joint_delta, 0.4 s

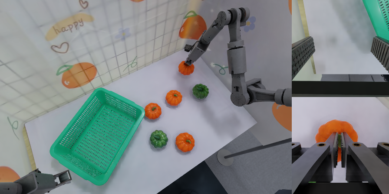R joints -45 102 124 -93 -12 115 -44, 593 -302 101, 25 0 -97, 49 -86 13, 4. L joints 39 80 -92 -111 -54 150 -54, 376 435 143, 1 0 -100, -2 -100 0, 81. Camera 239 162 775, 39 -23 -89, -52 -86 0

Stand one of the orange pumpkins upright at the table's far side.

R516489517548479468551497
